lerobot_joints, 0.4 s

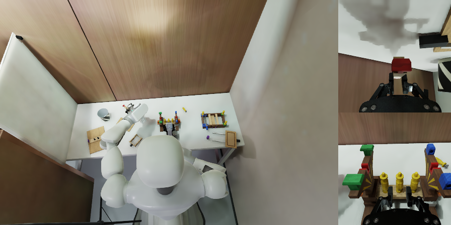R joints 20 20 -60 -98 40 10 -61, 516 -44 63, 96 -1 -27, -1 -100 0, 24. L joints -84 13 115 -44 31 4 -65, 680 277 68, 51 49 -70, -70 71 -1, 14. Camera -136 -29 1298, 52 -2 -85, -7 -100 -3
{"right_j1.pos": 20.3, "right_j2.pos": 19.9, "right_j3.pos": -59.9, "right_j4.pos": -98.2, "right_j5.pos": 40.4, "right_j6.pos": 10.3, "right_j7.pos": -60.6, "right_grip.pos": 35, "left_j1.pos": -84.1, "left_j2.pos": 12.7, "left_j3.pos": 114.6, "left_j4.pos": -43.9, "left_j5.pos": 31.2, "left_j6.pos": 4.0, "left_j7.pos": -64.8, "left_grip.pos": 20}

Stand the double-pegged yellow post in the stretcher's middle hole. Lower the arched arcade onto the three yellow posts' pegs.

{"right_j1.pos": 18.1, "right_j2.pos": 20.2, "right_j3.pos": -59.2, "right_j4.pos": -100.5, "right_j5.pos": 38.7, "right_j6.pos": 11.3, "right_j7.pos": -61.4, "right_grip.pos": 36, "left_j1.pos": -84.1, "left_j2.pos": 12.7, "left_j3.pos": 114.6, "left_j4.pos": -43.9, "left_j5.pos": 31.2, "left_j6.pos": 4.0, "left_j7.pos": -64.8, "left_grip.pos": 0}
